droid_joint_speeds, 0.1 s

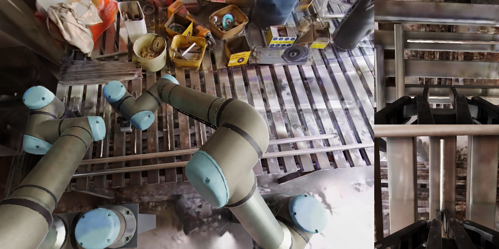R joints 134 -47 78 -121 -91 44, 427 268 18, -1 -1 -100, -1 100 -1, 8. L joints 92 -94 132 -129 -91 91, 370 473 95, 0 0 -100, 100 3 0, 39. Camera 13 50 976, 39 -3 -92, -7 -100 0

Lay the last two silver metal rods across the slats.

[0.00, 0.02, 0.00, -0.02, 0.00, 0.00, 1.00, 0.00, 0.00, 0.00, 0.00, 0.00, 0.00, 0.55]
